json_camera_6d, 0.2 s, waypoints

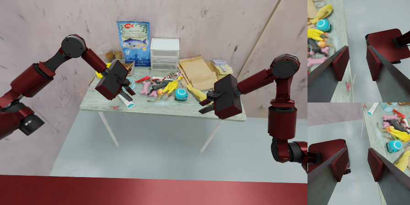R 210 20 622, -55 41 73, 23 -77 60, 35. L -106 -30 670, 57 61 55, -24 76 -60, 30. Base. Head 0 52. Camera 725, -1 -62 -78
{"right": {"position": [0.210, 0.020, 0.622], "rotation": [-0.806, -0.495, -0.325, 0.230, -0.767, 0.599], "gripper": 0.035}, "left": {"position": [-0.106, -0.030, 0.670], "rotation": [0.786, -0.215, -0.580, -0.235, 0.764, -0.601], "gripper": 0.030}, "base": [0.000, 0.000, 0.000], "head": [0.000, 0.906]}

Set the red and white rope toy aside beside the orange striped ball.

{"right": {"position": [0.210, 0.021, 0.622], "rotation": [-0.806, -0.495, -0.325, 0.230, -0.767, 0.599], "gripper": 0.034}, "left": {"position": [-0.106, -0.030, 0.671], "rotation": [0.785, -0.216, -0.580, -0.234, 0.764, -0.601], "gripper": 0.030}, "base": [0.009, -0.002, 0.003], "head": [0.000, 0.905]}
